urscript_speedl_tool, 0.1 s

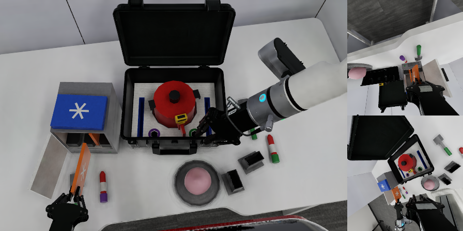R 66 586 226, -59 81 -1, 73 52 -44, 21. L -230 718 135, 6 39 92, -99 -10 10, 8. Camera 827, 0 91 42, 100 0 0

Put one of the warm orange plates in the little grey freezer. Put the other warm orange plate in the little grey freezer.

speedl(in_tool([0.044, 0.035, -0.103, 0.34, -0.27, -0.13]), a=5) # right
rq_move(164) # right
speedl(in_tool([0.009, 0.042, 0.022, -0.18, -0.14, -0.17]), a=5) # left
rq_move(255) # left
